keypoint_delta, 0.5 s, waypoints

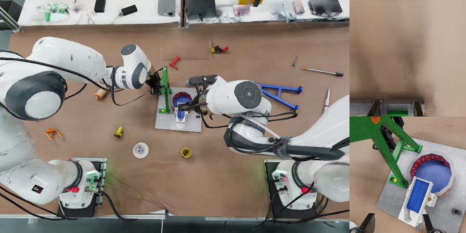R 38 690 281, -38 88 28, 91 30 29, 58. L -111 907 481, 25 97 -2, 6 1 100, 40. Camera 930, -3 94 33, 100 3 0

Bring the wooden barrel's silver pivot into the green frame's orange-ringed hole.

R500500500496499499504501502 L510496498505498495504498504
